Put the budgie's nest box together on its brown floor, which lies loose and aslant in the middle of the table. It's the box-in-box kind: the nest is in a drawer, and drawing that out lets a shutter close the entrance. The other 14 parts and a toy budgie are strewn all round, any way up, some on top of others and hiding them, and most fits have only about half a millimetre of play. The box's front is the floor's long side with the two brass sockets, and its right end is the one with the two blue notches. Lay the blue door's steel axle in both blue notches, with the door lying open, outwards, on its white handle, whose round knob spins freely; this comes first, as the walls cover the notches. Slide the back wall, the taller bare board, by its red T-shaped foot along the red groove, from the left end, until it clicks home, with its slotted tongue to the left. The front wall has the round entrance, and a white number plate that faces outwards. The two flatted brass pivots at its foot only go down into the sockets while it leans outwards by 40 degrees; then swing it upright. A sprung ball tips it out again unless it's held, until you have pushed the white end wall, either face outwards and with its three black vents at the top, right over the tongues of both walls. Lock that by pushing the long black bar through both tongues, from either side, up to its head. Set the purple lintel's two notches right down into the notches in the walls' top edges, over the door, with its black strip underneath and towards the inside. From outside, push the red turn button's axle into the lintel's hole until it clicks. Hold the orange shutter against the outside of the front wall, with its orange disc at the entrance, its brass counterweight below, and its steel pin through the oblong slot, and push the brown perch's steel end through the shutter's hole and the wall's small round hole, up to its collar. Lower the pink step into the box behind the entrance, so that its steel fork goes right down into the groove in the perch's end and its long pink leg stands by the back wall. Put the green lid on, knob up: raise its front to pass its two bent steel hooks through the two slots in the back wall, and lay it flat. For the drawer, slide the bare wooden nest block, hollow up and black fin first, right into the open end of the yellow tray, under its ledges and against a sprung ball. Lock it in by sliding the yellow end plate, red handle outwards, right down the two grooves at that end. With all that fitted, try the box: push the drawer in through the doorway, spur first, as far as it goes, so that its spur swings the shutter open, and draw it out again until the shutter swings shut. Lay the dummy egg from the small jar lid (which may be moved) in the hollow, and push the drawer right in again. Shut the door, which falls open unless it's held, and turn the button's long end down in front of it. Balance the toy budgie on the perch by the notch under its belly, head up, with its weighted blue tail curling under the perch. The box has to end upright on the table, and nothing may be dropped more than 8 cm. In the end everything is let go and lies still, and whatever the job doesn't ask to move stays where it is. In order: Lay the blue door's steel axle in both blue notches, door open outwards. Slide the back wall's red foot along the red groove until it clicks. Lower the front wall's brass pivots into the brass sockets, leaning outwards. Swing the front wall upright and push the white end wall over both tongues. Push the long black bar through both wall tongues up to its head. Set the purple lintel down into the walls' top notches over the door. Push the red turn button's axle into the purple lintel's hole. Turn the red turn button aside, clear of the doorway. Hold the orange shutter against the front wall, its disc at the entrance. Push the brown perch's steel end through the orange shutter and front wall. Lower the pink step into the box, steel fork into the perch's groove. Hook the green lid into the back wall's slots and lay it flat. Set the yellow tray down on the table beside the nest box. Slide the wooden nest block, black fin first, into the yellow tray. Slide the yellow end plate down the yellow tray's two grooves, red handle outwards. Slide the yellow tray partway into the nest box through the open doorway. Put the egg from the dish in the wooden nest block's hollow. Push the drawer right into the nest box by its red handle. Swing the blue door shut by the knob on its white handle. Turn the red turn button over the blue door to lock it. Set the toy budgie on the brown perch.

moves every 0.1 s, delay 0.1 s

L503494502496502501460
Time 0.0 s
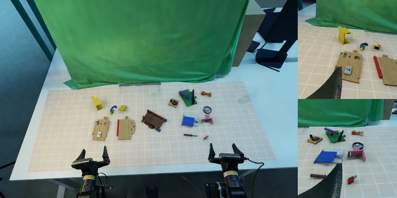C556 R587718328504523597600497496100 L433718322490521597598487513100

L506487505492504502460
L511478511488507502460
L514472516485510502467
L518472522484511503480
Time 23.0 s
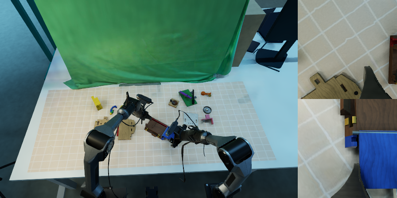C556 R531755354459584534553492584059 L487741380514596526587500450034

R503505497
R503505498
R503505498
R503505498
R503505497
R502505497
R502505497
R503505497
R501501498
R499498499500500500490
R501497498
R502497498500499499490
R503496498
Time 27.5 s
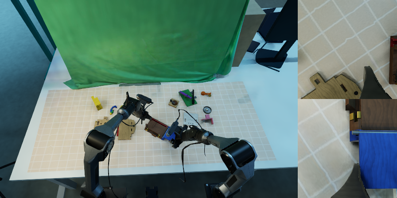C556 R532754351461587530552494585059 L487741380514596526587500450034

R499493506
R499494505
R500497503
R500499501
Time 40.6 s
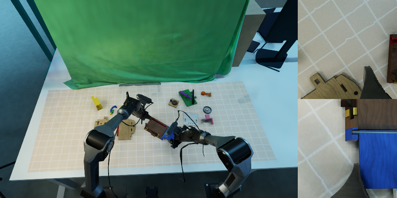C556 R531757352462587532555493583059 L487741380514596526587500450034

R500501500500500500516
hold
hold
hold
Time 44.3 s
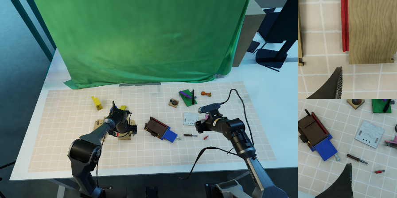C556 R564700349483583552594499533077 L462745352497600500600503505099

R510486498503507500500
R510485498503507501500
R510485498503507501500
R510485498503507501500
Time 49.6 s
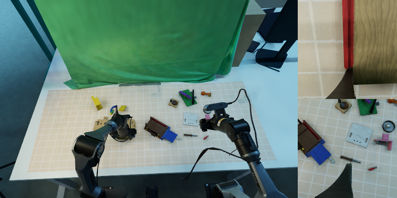C556 R568694348489582556597498522077 L462757353498600503600502507075

L498501498
L498501498
L498501498
L498501498
L499501498
L499501498
L498501498
L498501498499500500517
L499501498499500500517
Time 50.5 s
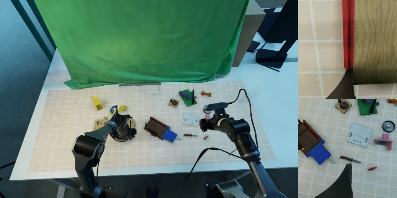C556 R568694348489582556597498522077 L462757353498600503600502507076

L499501498499501501514
L502501499
L502501499
L502501499
L502501499
L503501499
L503501499
L502501499
L502501499
L502501499
L502501499
L503501499
L503501499
L502501499
L502501499
L502501499
L503501499
L502501499
L503492499
L503484499
L504474502501501500500
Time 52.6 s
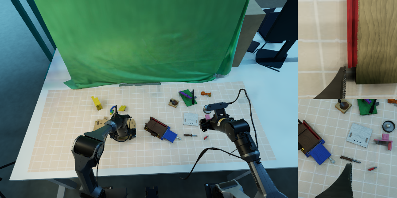C556 R568694348489582556597498522077 L461757352496600502600503507090

L505464507503500499500
L508456529511500498500
L508454546516499497500
L509462554518499497500
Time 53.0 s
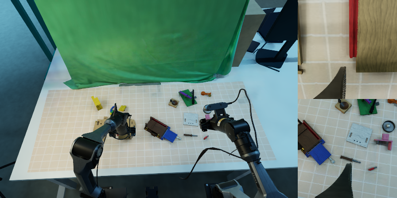C556 R568694348489582556597498522077 L461750354494600503600505506090

L508469553518499497500
L507477548516499497500
L506483536512499497500
L506486533511499497500
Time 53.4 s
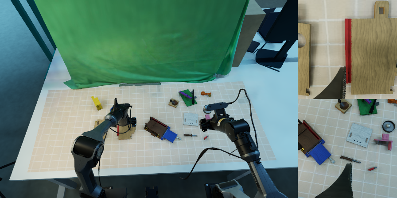C556 R568694348489582556597498522077 L461745366494599516600505507090

L506489531511499497500
L506489531511499497500
L506489529510499496500
L506487525509499496500
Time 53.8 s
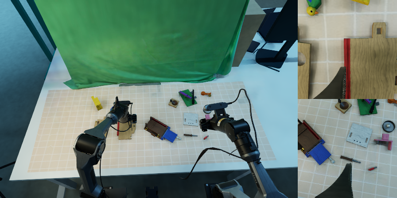C556 R568694348489582556597498522077 L461746373494597523600505507090

L506489521508499496500
L505490519507500497500
L505491519506500497500
L505491518506500497500
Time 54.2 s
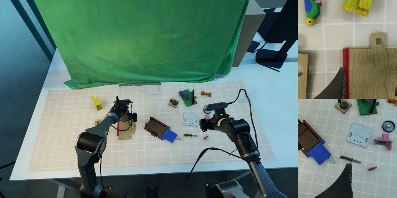C556 R568694348489582556597498522077 L462747376494597525600504507090

L505491518507500497500
L505490517507500497500
L505488515506500497500
L504486513505499497500
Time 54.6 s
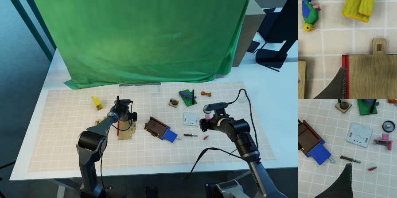C556 R568694348489582556597498522077 L462749378494596527600504507090

L504485512505499497500
L505485511505499497500
L505485511505499497500
L504487509504499497500
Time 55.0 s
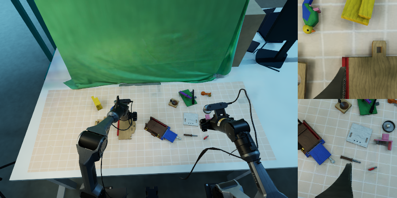C556 R568694348489582556597498522077 L462748379495596528600504507090

L503490506503499498500
L502493504
L502496502
L501498500
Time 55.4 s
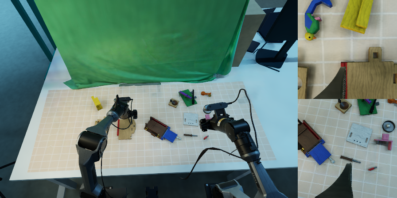C556 R568694348489582556597498522077 L462746381495595530600502507090

hold
hold
hold
hold
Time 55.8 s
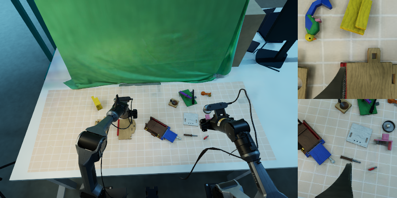C556 R568694348489582556597498522077 L462745382496595531600502508090

L500508502498501500460
L501514506496502501460
L501520508495502501467
L500522507495502502487
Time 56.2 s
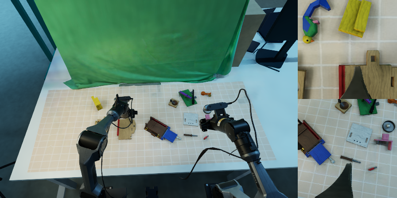C556 R568694348489582556597498522077 L463747383497595530600501508052

L498518502496502502500
L498516501497501501500
L498514501
L498514502
